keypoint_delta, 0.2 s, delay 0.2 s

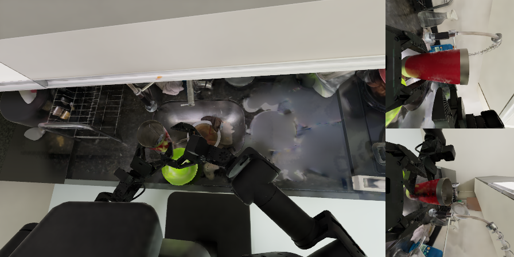R -230 655 177, -91 24 35, 36 0 93, 94. L -241 710 203, 54 7 84, 84 4 -54, 76. Camera 876, -17 94 30, 98 18 0

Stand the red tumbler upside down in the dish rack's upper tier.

R566500498508523478496521492 L467511496470519522510481492
